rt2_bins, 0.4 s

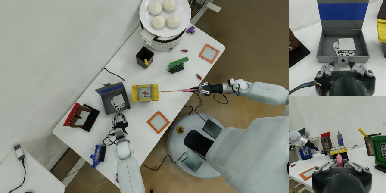R 336 -187 104, 77 63 -3, 61 -75 -26, 16. L 611 207 39, 58 -41 -71, -58 -81 0, 43. Camera 434 161 1176, 10 -13 -99, -80 -60 0

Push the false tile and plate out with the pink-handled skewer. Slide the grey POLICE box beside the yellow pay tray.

0 128 128 128 128 128 128 255 111 141 150 128 128 129 131
